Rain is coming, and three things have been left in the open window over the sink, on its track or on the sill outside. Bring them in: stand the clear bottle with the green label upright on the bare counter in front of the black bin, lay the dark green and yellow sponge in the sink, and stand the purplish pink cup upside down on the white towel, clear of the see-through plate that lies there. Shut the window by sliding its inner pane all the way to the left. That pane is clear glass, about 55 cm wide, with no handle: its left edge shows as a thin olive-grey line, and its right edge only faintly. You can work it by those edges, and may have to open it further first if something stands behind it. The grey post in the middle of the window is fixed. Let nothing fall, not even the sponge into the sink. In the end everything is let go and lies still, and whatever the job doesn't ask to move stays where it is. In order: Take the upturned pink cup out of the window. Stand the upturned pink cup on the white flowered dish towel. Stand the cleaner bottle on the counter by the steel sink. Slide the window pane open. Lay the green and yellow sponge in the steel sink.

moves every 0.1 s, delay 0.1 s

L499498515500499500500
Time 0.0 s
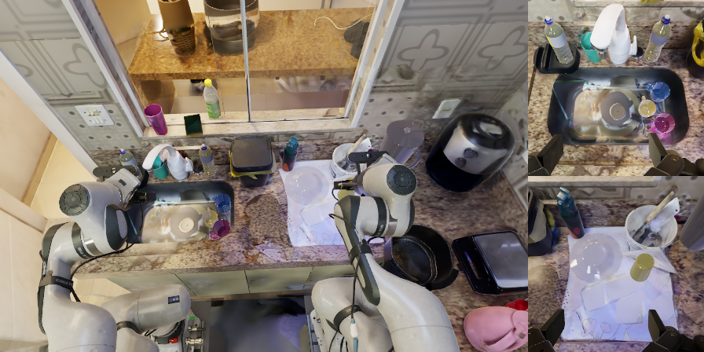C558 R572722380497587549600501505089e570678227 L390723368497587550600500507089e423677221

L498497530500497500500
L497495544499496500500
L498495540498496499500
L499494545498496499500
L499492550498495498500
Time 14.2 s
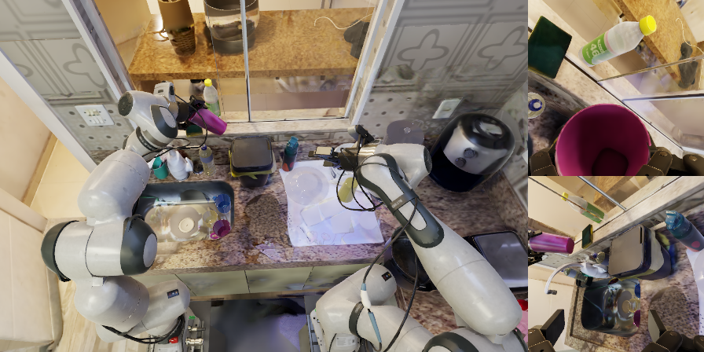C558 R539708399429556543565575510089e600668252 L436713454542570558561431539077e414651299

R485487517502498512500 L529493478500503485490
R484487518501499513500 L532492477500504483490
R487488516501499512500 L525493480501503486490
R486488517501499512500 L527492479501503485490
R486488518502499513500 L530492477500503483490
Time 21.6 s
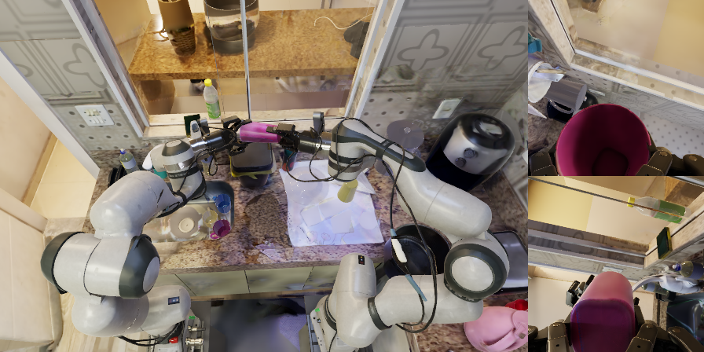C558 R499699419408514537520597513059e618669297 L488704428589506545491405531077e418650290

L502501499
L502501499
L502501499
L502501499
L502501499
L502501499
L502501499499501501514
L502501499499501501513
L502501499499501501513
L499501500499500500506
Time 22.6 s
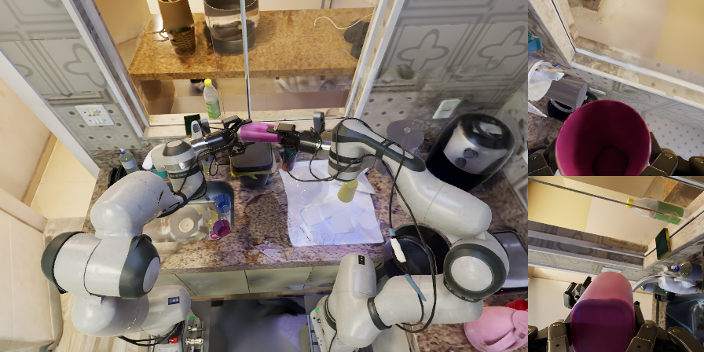C558 R500700420409514538521597513059e617669297 L489704427590506544491405531086e418650290

R498497496 L493500503
R498496495 L492500504
R498495495 L492500504
R498495495 L494500503
R498495495 L497500502
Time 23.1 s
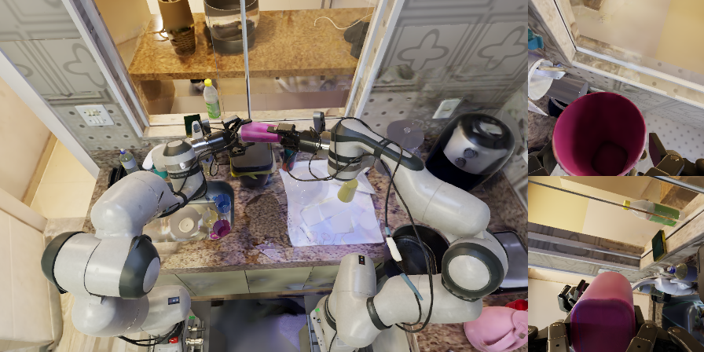C558 R500701420409516539522597513059e616668297 L489704427590507544491406532089e418650290

R498496495
R498498495
R508498493 L491499496
R518498491 L482499492
R531503487499500496490 L469498490502501503500
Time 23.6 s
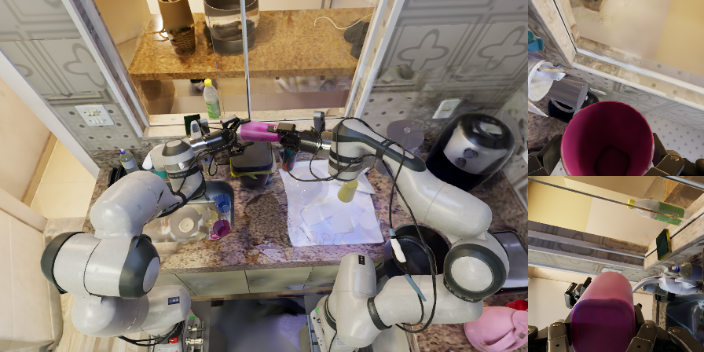C558 R501699419409514538520597514059e617669295 L486705428589507545492406532089e418650289

R540508481497500493490 L460496489504502505500
R541512478496500492490 L459495490505502506500
R536524476494500487490 L463496500508503510500
R529535474493500482490 L469497509510504514500
R519535479493500483490 L480497512510504512500
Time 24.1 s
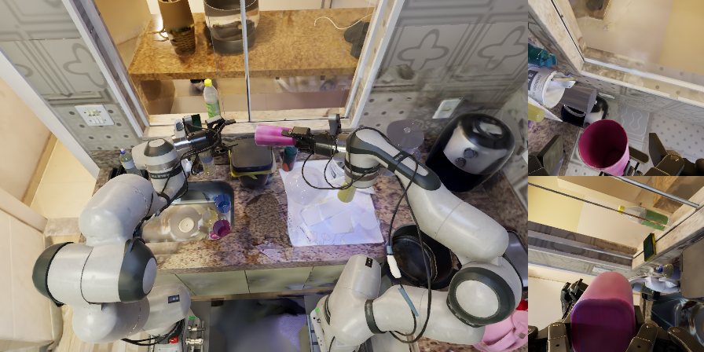C558 R515701414411524539531594514059e616668281 L471705426589515544503404527089e417649287

R517541480492500481490 L482496520512505513500
R518547481490501479490 L482498526514506515500
R516542485491501482490 L485501526512505513500
R519544485490501480490 L482502533513505514473
R522547483490501479490 L481504537514505517473
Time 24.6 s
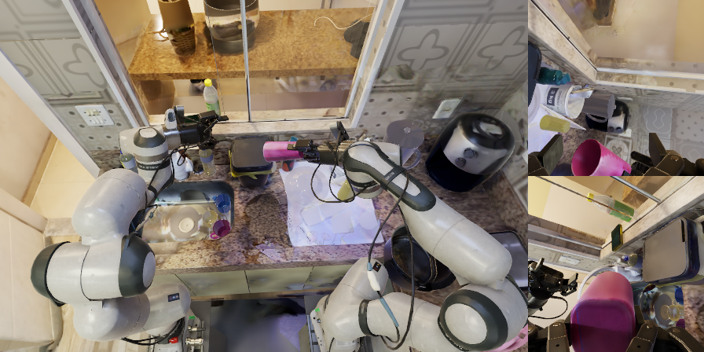C558 R520711407418542539549587511059e609665271 L465703430587525541520403517088e416649288

R519540486491501482490 L485503533512504514476
R522543485491501481490 L483502535513504514487
R524546484490501479490 L480503537514505516500
R521539487491501483490 L484503532512505513500
R523542486491501482490 L482502535513505515500
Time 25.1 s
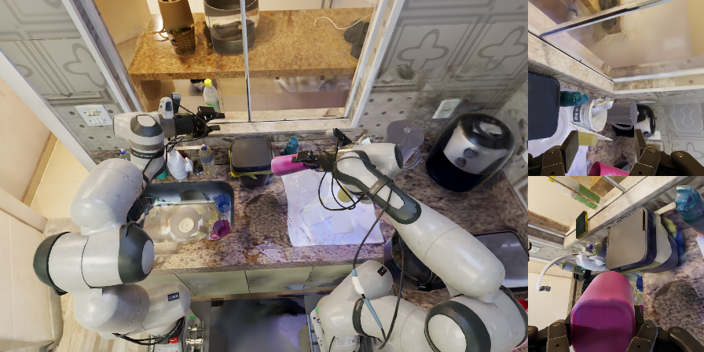C558 R527722402430561536568573507059e601662265 L457703438583538542540408503062e414650294

R525545485491500480490 L479503538514506517500
R522538487491500483490 L484503533512505513500
R524541487491499482490 L482502535513505514500
R527543487491499480490 L480504538514506516500
R523537489491499484490 L485504532512505513500
